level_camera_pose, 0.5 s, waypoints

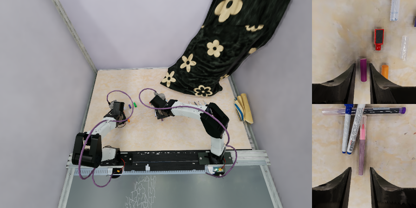R 8 918 440, -16 87 46, 96 3 28, 35. L -274 945 420, -22 83 51, 89 -4 45, 24. Camera 963, -3 87 50, 100 3 0
R502730360484587546596503528035 L431736355478583551589496545024

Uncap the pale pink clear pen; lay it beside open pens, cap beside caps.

R502730361485587547596503527035 L430739352476586545589501545025
